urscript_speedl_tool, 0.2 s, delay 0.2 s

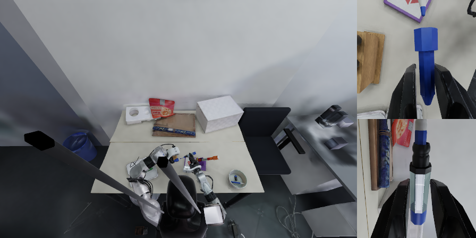R 83 872 433, -37 -4 93, 1 -100 -3, 17. L -36 868 386, 41 91 7, 36 -9 -93, 13. Camera 1019, 0 75 66, 100 0 0

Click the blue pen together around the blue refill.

speedl(in_tool([0.068, -0.003, 0.002, 0.00, -0.01, -0.02]), a=5) # right
rq_move(255) # right
speedl(in_tool([0.000, 0.000, 0.000, 0.00, 0.00, 0.00]), a=5) # left
rq_move(255) # left
